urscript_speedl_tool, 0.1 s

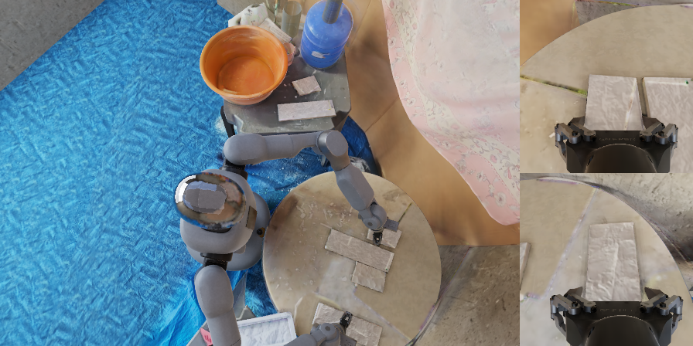R 396 1455 -361, 50 86 -11, -36 10 -93, 102. L 593 1460 52, 46 87 -21, -40 -1 -92, 96. Camera 1532, 0 97 24, 100 0 0

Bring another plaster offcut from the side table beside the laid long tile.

speedl(in_tool([0.000, 0.000, 0.000, 0.00, 0.00, 0.00]), a=5) # right
rq_move(0) # right
speedl(in_tool([0.000, 0.005, 0.015, 0.01, 0.01, 0.02]), a=5) # left
rq_move(65) # left
